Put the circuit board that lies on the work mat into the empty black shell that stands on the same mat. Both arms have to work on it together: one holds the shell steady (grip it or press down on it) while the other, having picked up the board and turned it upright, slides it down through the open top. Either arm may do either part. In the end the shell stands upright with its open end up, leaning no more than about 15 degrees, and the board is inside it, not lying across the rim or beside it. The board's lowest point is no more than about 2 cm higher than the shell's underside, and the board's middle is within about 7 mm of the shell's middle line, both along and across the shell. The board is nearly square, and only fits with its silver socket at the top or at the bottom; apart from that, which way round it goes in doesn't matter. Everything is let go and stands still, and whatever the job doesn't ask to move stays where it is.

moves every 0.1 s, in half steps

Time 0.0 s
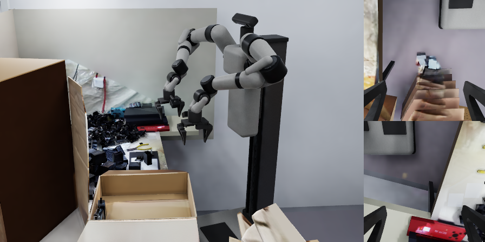C520 R488678743505600500406504466089e516590814 L515676659500600500595500532089e584589625

R500506500492500497460 L476502513496508499460
R500510494482496496460 L454502526492514497460
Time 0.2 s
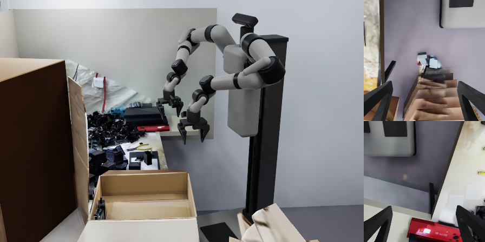C520 R488678743506600497406505465065e517590815 L513676661500600498596500529065e581590626

R499518496473496492471 L425504543488522498472
R503524499470496489491 L408506554486528497493
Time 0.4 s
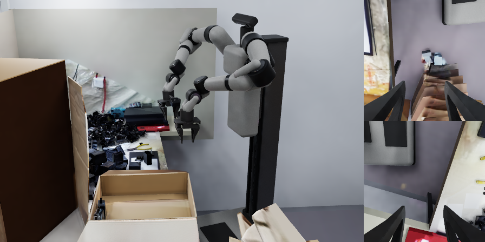C520 R489680742510599486407504463045e519589817 L505677664502600493598500521045e571593627

R501528504470498489500e521480512 L399510561484530498500
R501528503468498488500e516484508 L401510562484530498500e385510554
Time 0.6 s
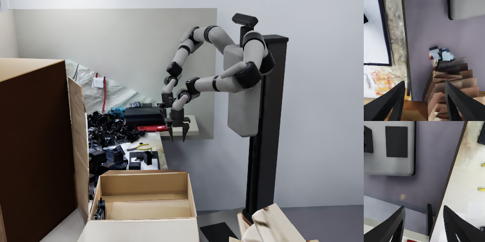C520 R489683742515596475408504462045e522588818 L496679669502599486599500511046e560595632

R496520499467496490500 L403514563484530498500e395508562
R491518495467496490500 L402514560485532501500
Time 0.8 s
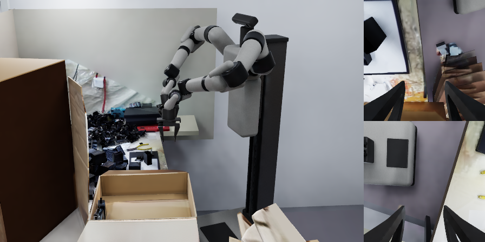C520 R489685742518592464408503460045e523588819 L486681675500598480600500501046e549596638

R500522500474498489500 L403516563485532501500
R503518499478500490500 L408522560485530501500
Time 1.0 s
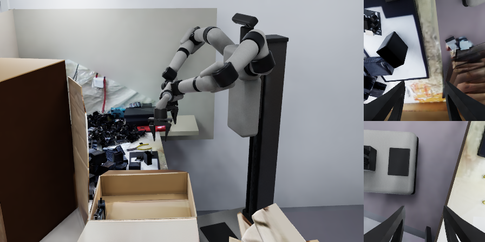C520 R489687742523587457409504459045e523589820 L476683680497597474600500490046e541598645

R499508496487500495500 L407524562484530503500
R497502497 L409524563484530503500
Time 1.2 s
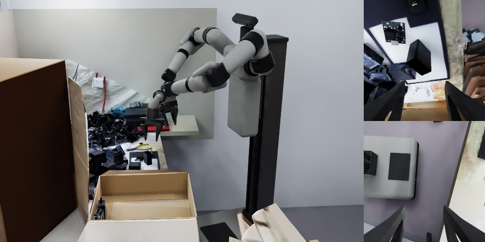C520 R489688743524586454409504459045e523590820 L466684685492595468598502480046e535600652

R498498495 L427524555487524500500
R498498495 L444524548492518499500
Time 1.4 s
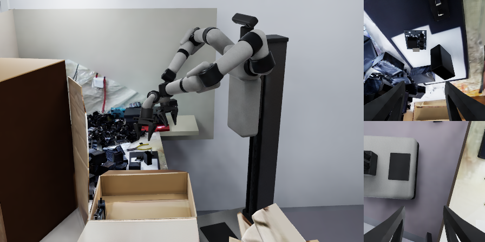C520 R489688743524586454409504460045e523590820 L458686690489593465596501472046e530602659

R498498495 L473516528496510499500
R498498495 L493508512
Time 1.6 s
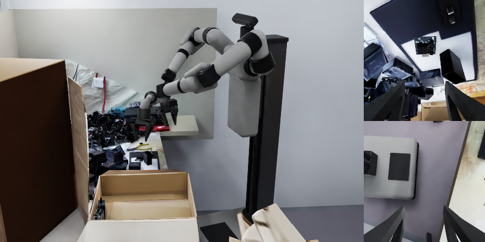C520 R489688743524586454409504459045e523590820 L456687692488592464595501469046e528604662

R498498495 L501504503
hold
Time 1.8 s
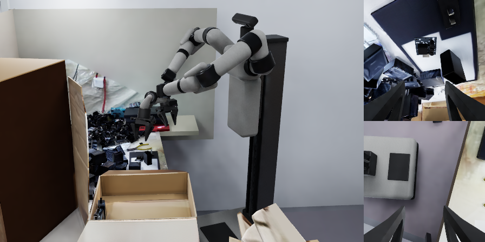C520 R489688742524586454409503459045e523590820 L456687692488592464595501469046e528604662

hold
hold
hold
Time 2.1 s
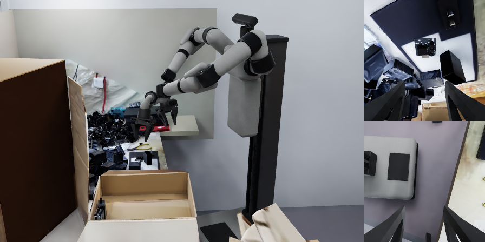C520 R489688742523586454409503459045e523590820 L456687692488592464595500469046e528604662

hold
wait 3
L500518500
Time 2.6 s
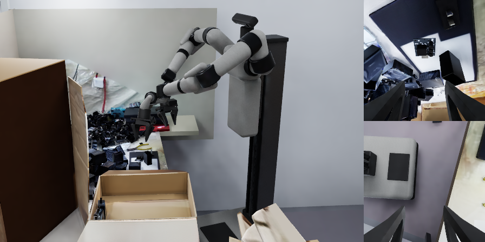C520 R489688742523586454409503459045e523590820 L456688692489593464595500469046e528604662

L501534498502496501500
L498554499
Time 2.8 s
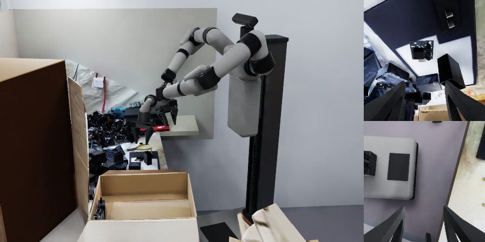C520 R489688742523586454409503459045e523590820 L457692691490593464596499471046e528607663

L496564505501496503500
L498564506
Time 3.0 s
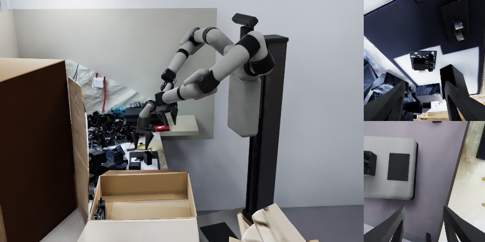C520 R489688742523586454409503459045e523590820 L456699690490593464596500473046e528611665

L501556509
L499540508
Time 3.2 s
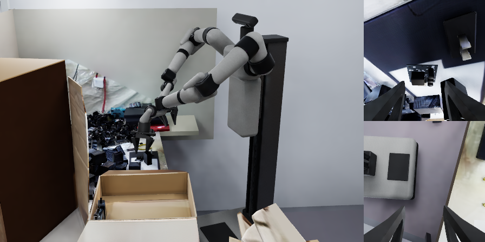C520 R489688742523586454409503459045e523590820 L456704690490593464596500474046e528615667

L499528508
L497516508
